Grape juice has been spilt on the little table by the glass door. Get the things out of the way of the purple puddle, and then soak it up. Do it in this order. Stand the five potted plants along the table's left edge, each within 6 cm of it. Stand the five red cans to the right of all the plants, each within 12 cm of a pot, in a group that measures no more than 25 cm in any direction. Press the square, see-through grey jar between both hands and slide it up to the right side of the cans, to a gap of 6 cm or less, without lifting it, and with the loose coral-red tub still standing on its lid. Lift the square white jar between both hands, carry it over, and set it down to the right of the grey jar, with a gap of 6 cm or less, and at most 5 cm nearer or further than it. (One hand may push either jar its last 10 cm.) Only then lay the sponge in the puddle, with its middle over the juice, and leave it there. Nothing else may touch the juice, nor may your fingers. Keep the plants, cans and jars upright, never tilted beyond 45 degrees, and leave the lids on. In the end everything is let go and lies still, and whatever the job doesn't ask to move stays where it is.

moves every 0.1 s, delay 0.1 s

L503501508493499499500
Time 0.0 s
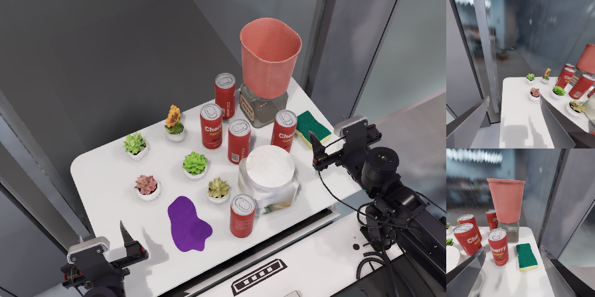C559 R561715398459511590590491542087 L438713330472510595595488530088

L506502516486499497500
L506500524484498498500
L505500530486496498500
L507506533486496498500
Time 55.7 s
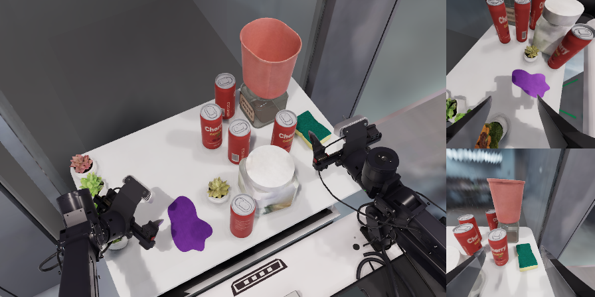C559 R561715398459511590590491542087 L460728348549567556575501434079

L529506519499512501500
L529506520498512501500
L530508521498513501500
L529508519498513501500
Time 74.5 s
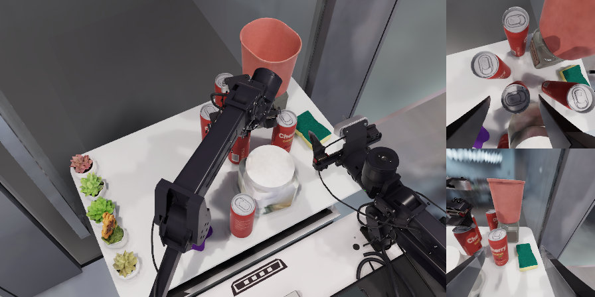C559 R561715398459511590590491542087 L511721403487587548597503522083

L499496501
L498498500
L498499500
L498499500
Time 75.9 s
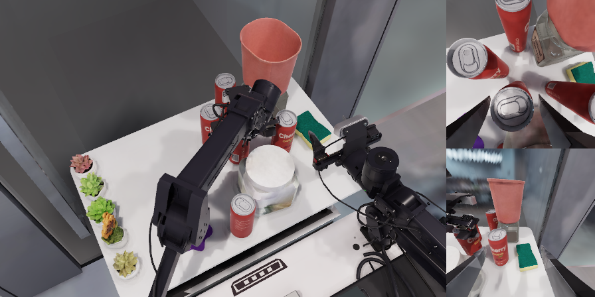C559 R561715398459511590590491542087 L512731403486587547597503522083

L498501503
L498499503
L498498503
L498499503
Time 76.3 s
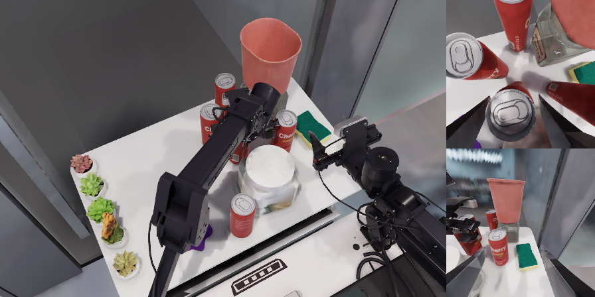C559 R561715398459511590590491542087 L512733404486587547597503523083

L498498502501500500460
L498495502501500500460
L498494501501500500460
L498494501501499500460
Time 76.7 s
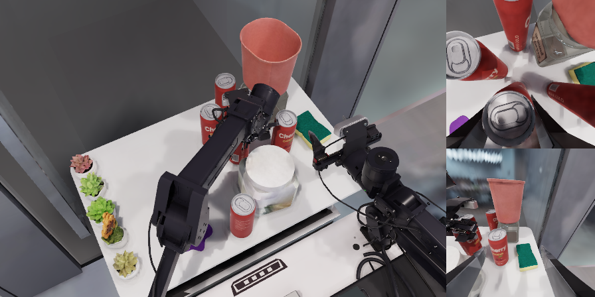C559 R561715398459511590590491542087 L512734404486587547597503523057

L498494501501499500460
L498494501501500501460
L498494502
L499494502
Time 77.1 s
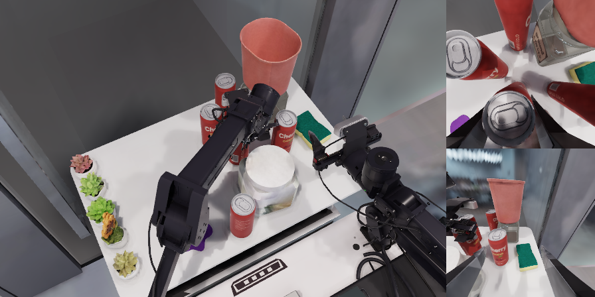C559 R561715398459511590590491542087 L512734403486587547597503523057

L499494503
L499494503
L499494503
L499494503
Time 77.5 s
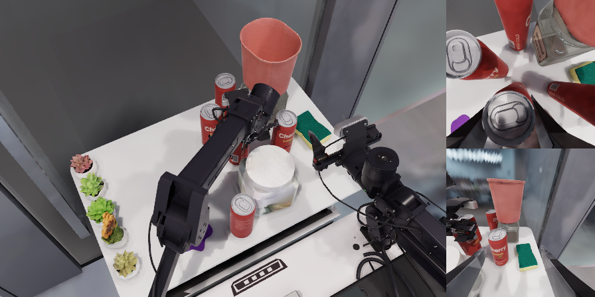C559 R561715398459511590590491542087 L512734403486587547597503523057

L498494503
L498494503
L499494503
L499494503
L499494503
L499494503
L498494503
L499494503
L499494503
L499494502
L499494503
L499494503
L498494503
L499494503
L499494503
L499494503
L498494503
L495482501505499499490
L491471499507499499490
L481464494507499499490
L473459493508498499490
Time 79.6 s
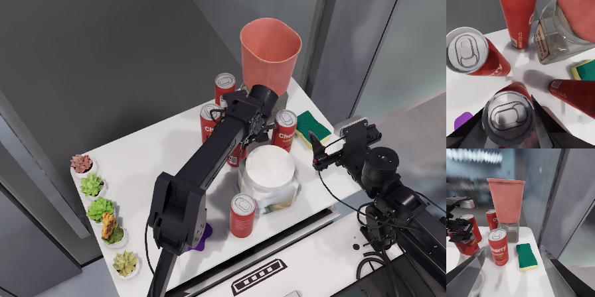C559 R561715398459511590590491542087 L510732401486587547597503523057

L466468493506498499490
L463479493505499500490
L463488493504500500490
L463489496504501499490
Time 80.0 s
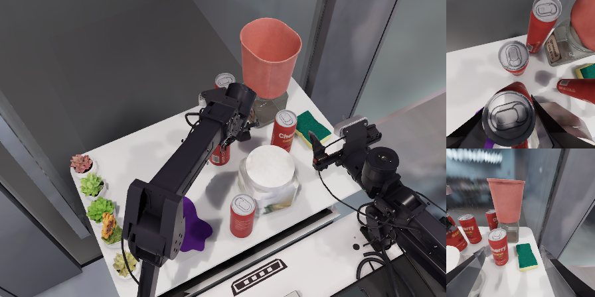C559 R561715398459511590590491542087 L497725396485586549597503525057

L464487501505501499490
L463487504506500499490
L476488505505500499490
L476489506505501499490
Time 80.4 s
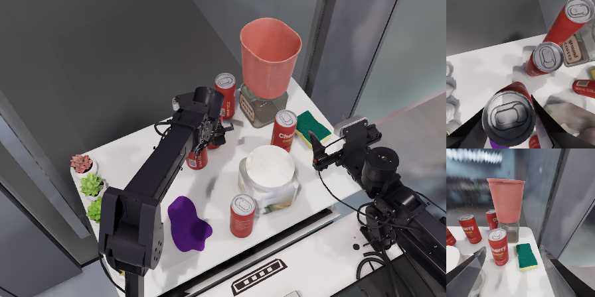C559 R561715398459511590590491542087 L483724394485586549597502525057

L473490506505502499490
L463489506505501500490
L472488507505500501490
L474488507505500500490
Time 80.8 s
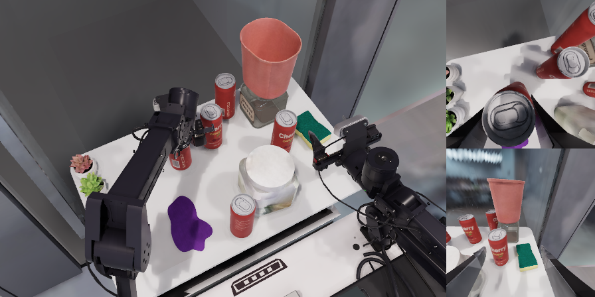C559 R561715398459511590590491542087 L471725394486586549597502525057

L474489507505502499490
L464489507505501500490
L470488507505500501490
L473489508505500501490
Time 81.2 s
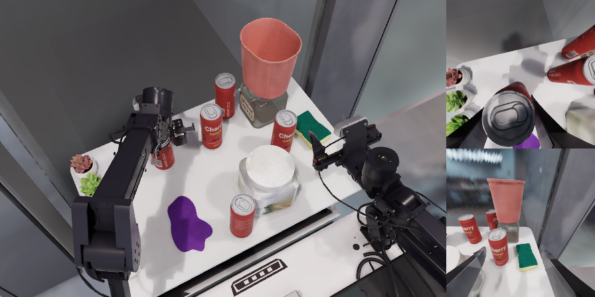C559 R561715398459511590590491542087 L460725395486586549597502525057

L473489509505502500490
L464489509505501500490
L471489508505500501490
L473490508505501501490
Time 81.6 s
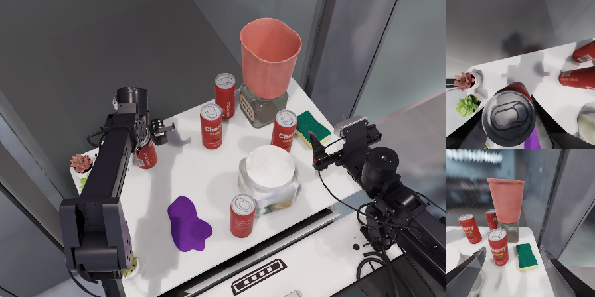C559 R561715398459511590590491542087 L448725395486586549597502525057

L473491510505503500490
L464492511505502500490
L471492510505500501490
L474495509504501501490
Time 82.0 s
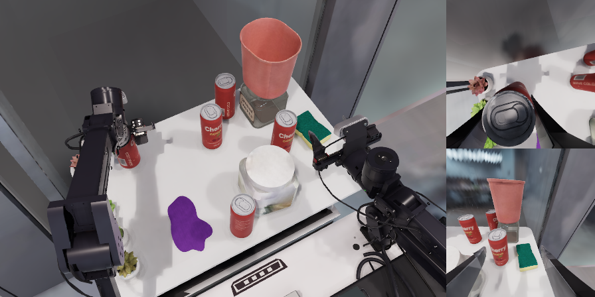C559 R561715398459511590590491542087 L437725396486586549597502525057

L477497510504502500490
L475498510505502500490
L477500508505501501490
L484501508505501501490
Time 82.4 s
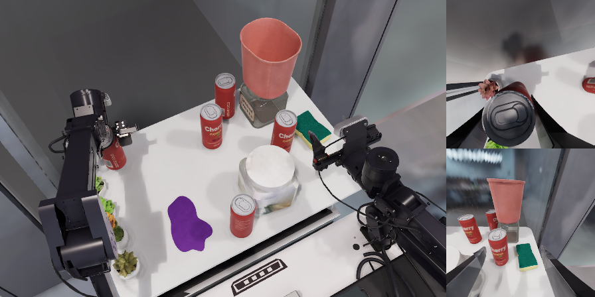C559 R561715398459511590590491542087 L428728397486586549597502525057

L494499508505502500490
L499502506503502500490
L500503504
L500503504502501500490
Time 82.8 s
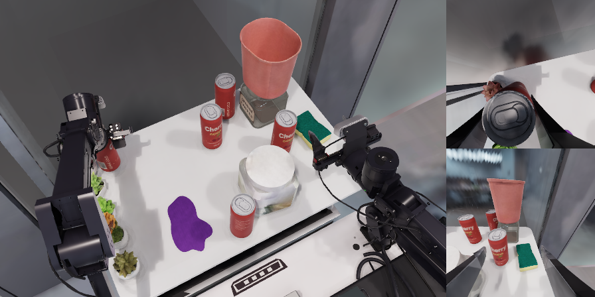C559 R561715398459511590590491542087 L425730397486586549597502525057

L500500504
L500498504502501500490
L501498502502501499490
L501501501501501499490
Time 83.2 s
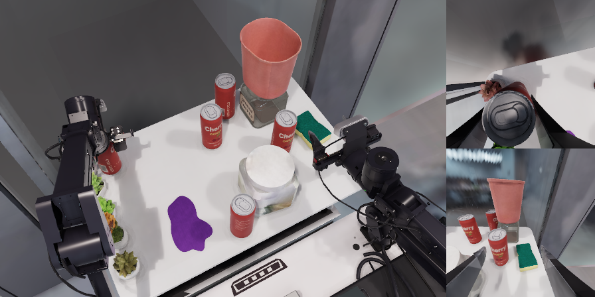C559 R561715398459511590590491542087 L425733396486587548597502524057

L501500501
L500498503
L500497503
L500497503502500500514
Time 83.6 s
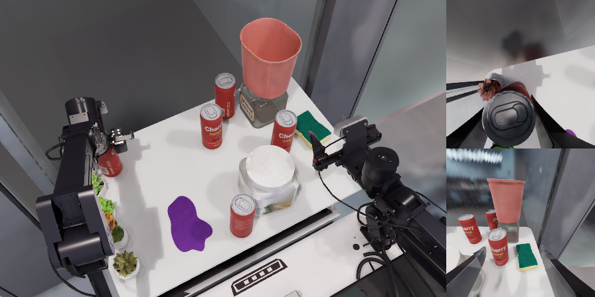C559 R561715398459511590590491542087 L426734395487587547597502524057

L500496503502500500514
L500496503502500500512
L500497502
L500497502
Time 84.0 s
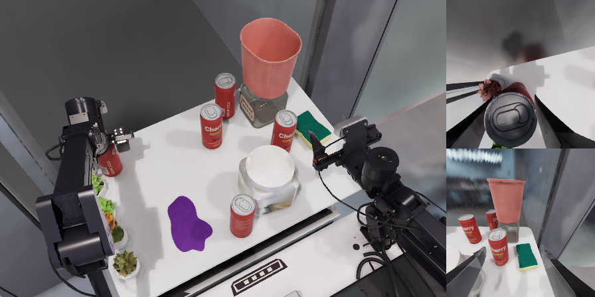C559 R561715398459511590590491542087 L426734396487587547597502524069

L501497502
L501497502
L501497502
L501497501
L501497501
L500497501
L500498501
L500498501
L500497501
L500498501
L500498501
L500498501
L500498501
L500497501
L500498501
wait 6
L500489499
L501480498
L501468497
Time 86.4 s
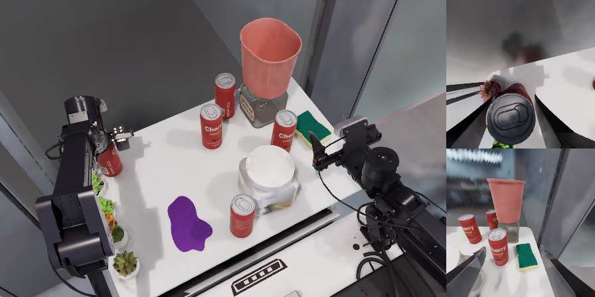C559 R561715398459511590590491542087 L425731396487586549597501524070

L501463495500500500500
L515472499500500500500
L529483503501500500500
L536491506
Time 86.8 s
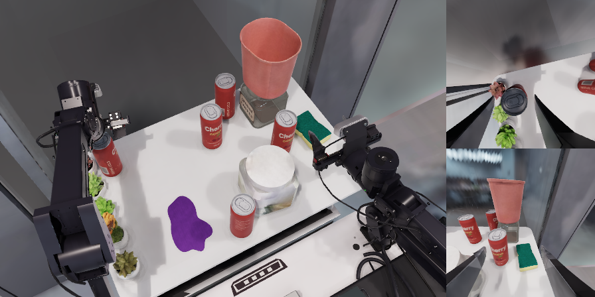C559 R561715398459511590590491542087 L428718397486584552597502524070

L535495507500500500507
L532498508500498501507
L534502509500498501500
L524504506
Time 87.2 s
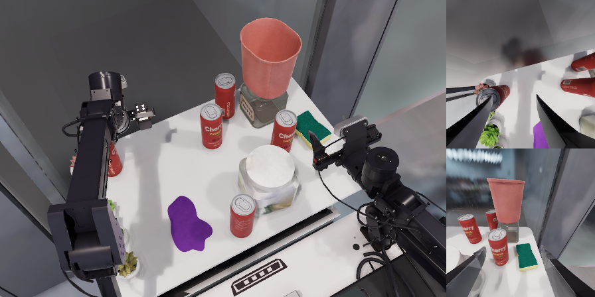C559 R561715398459511590590491542087 L442714401487583554598501522076

L523507506
L526506508499498501500
L535506510
L527507506
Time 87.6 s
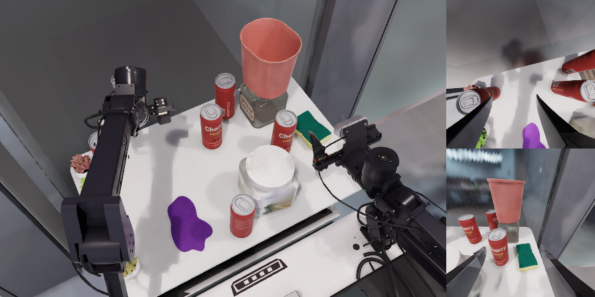C559 R561715398459511590590491542087 L453714404487582555597501522076

L523507506499498501506
L524507507499497502506
L534507510
L527507506
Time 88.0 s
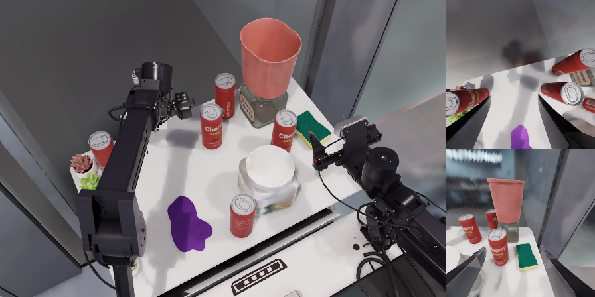C559 R561715398459511590590491542087 L465714408486581556597501523081

L523508505
L524507507499498502500
L532508509
L526508505
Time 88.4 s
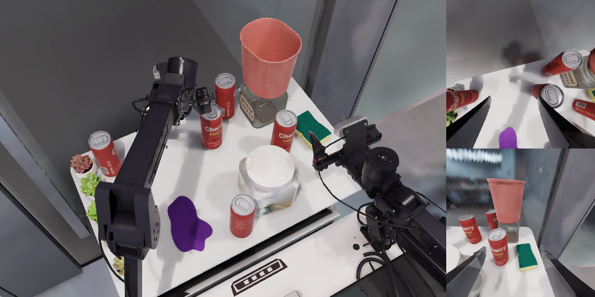C559 R561715398459511590590491542087 L476714411486581557597501523081

L520509504498499501505
L516509505498498502505
L517510505498498502500
L518511502497499502500
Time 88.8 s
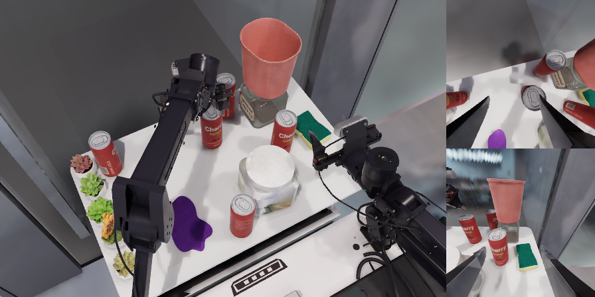C559 R561715398459511590590491542087 L485715414486581557597501522086

L510510500498499501500
L505510500498498502500
L505510501498498502500
L506510501
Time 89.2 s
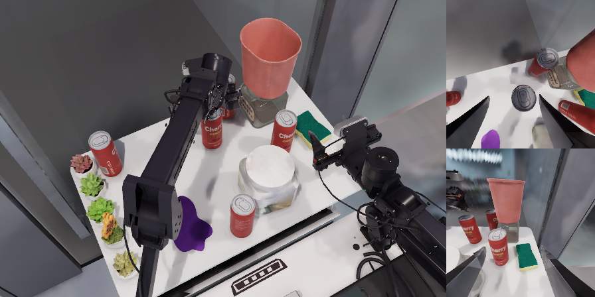C559 R561715398459511590590491542087 L490716415487581557597500522086

L507511499
L504509499
L503509499
L504510500
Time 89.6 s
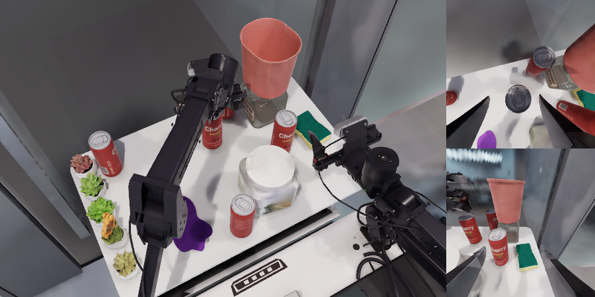C559 R561715398459511590590491542087 L492718416486581556597501522086

L503509500
L501508498
L499507498
L498506498
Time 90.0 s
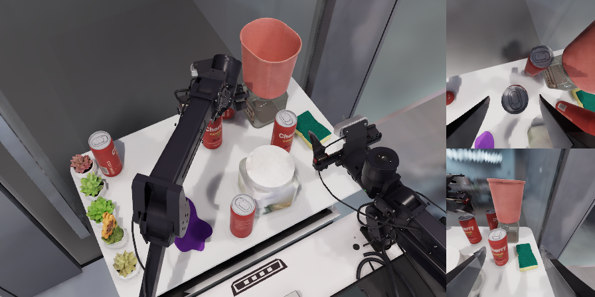C559 R561715398459511590590491542087 L494719416486581556597501522086

L498506498
L498506498
L498506498
L498506498
L499506498
L500505499
L500505499
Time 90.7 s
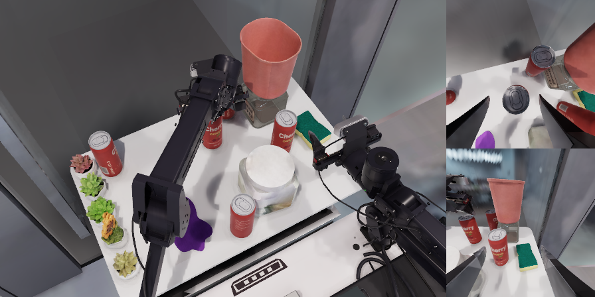C559 R561715398459511590590491542087 L493719416485581556597502523086

L499504499
L499502499
L500502499
L500502499
L500502500
L499502500
L499502499
L500502500
hold
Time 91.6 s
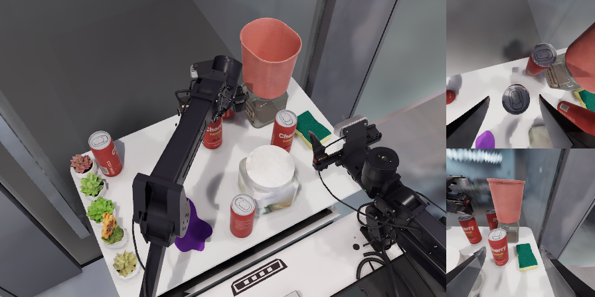C559 R561715398459511590590491542087 L493720416485582555597502523086

hold
L499502499
L499502499
hold
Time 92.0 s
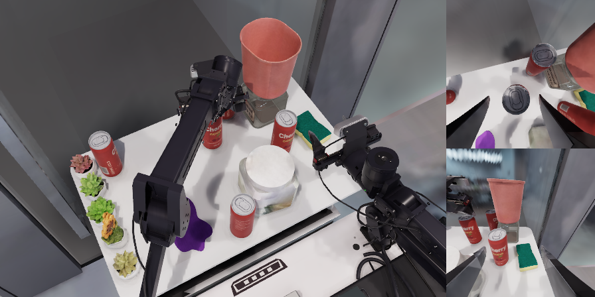C559 R561715398459511590590491542087 L493720416485582555597502523086

hold
hold
L500508501
L501516502
L501518502
